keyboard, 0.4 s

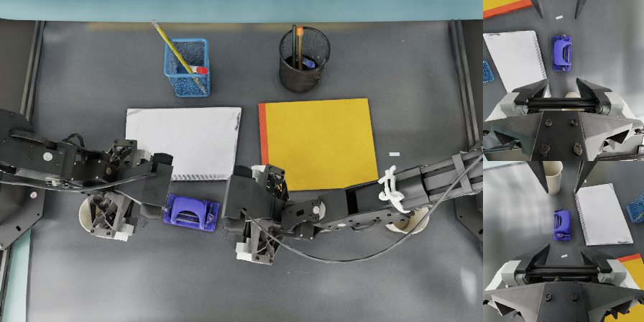R -35 727 121, -68 72 13, 16 -3 99, 65. L -176 710 139, 32 95 -5, -17 1 -99, 64. Camera 785, -2 96 28, 100 2 0

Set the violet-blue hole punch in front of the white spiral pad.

R> d7 r30 s1 L> a3 r33
